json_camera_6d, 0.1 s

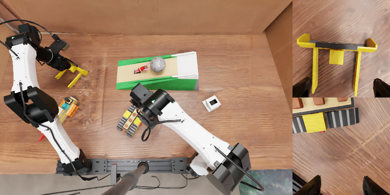R 26 90 708, -2 29 96, 67 -71 23, 42. L -412 -173 818, 18 6 98, 85 49 -19, 67. Camera 850, 0 -33 -95
{"right": {"position": [0.026, 0.090, 0.708], "rotation": [-0.746, -0.641, 0.180, 0.665, -0.710, 0.230], "gripper": 0.042}, "left": {"position": [-0.412, -0.173, 0.818], "rotation": [0.496, -0.868, -0.038, 0.849, 0.493, -0.188], "gripper": 0.067}}

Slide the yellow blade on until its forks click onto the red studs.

{"right": {"position": [0.029, 0.092, 0.707], "rotation": [-0.747, -0.640, 0.178, 0.664, -0.708, 0.242], "gripper": 0.042}, "left": {"position": [-0.424, -0.168, 0.838], "rotation": [0.544, -0.839, 0.006, 0.827, 0.535, -0.174], "gripper": 0.066}}
